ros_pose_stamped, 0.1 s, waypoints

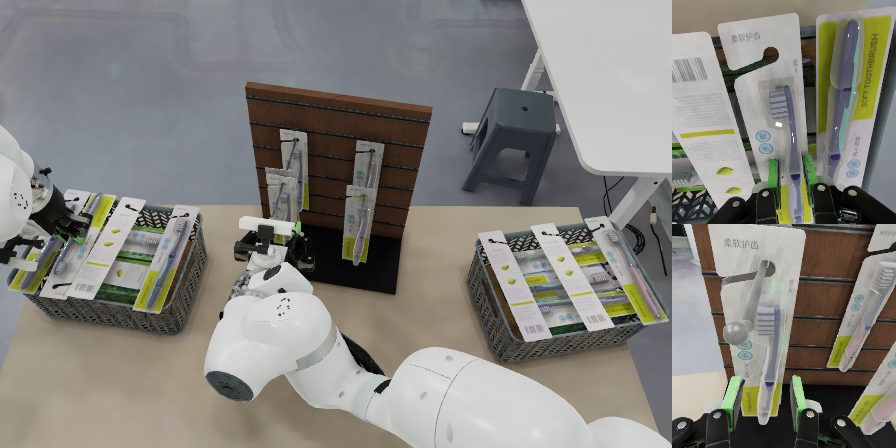R 693 61 190, 96 -16 -25, -16 -99 -1, 40. L 699 456 152, 17 -3 -99, 17 99 0, 21. Camera 146 5 956, 59 -4 -81, -2 -100 3
right_pose: {position: {x: 0.6927, y: 0.0612, z: 0.1896}, orientation: {x: 0.788, y: -0.067, z: 0.610, w: 0.047}}
right_gripper: {position: 0.0395}
left_pose: {position: {x: 0.6987, y: 0.4558, z: 0.1524}, orientation: {x: 0.084, y: 0.993, z: -0.006, w: 0.085}}
left_gripper: {position: 0.0209}

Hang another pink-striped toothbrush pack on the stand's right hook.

right_pose: {position: {x: 0.6604, y: 0.0608, z: 0.1917}, orientation: {x: 0.792, y: -0.069, z: 0.605, w: 0.048}}
right_gripper: {position: 0.0398}
left_pose: {position: {x: 0.6950, y: 0.4467, z: 0.1799}, orientation: {x: 0.084, y: 0.993, z: -0.002, w: 0.085}}
left_gripper: {position: 0.0004}
